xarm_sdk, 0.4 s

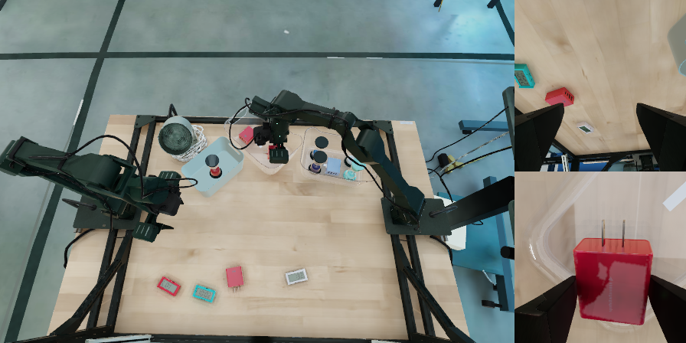R 224 -44 47, -11 3 -99, 99 2 -11, 49. L -53 251 174, -10 -41 -90, 97 -25 0, 69. Camera -262 24 935, 41 0 -91, 2 -100 1
right.set_servo_cartesian([223.8, -44.1, 46.9, -173.5, -2.0, 90.8])
right.set_gripper_position(524)
left.set_servo_cartesian([-52.7, 251.2, 174.5, 179.9, 25.3, 75.5])
left.set_gripper_position(738)

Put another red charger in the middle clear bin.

right.set_servo_cartesian([223.8, -44.1, 47.1, -173.6, -1.9, 90.7])
right.set_gripper_position(142)
left.set_servo_cartesian([-52.7, 251.1, 174.5, 179.8, 25.3, 75.5])
left.set_gripper_position(744)
